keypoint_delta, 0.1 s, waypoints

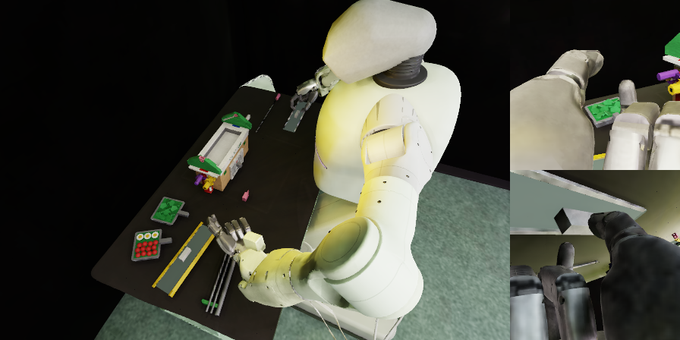R 224 833 1118, -27 82 -50, 89 1 -45, 27, tips -32 -79 199, -28 -110 198, -15 -76 100, 4 -80 92, 22 -87 79. L -122 672 391, -64 -44 63, 10 76 64, 30, tips -34 85 195, -33 122 194, -12 79 98, 5 80 91, 24 86 80. Camera 863, 0 76 65, 100 0 0

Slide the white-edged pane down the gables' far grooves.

R498508496496500502504500498t500500500i500500500l500500500 L501500501499504502499497496t500500500i500500500m500500500r500500500
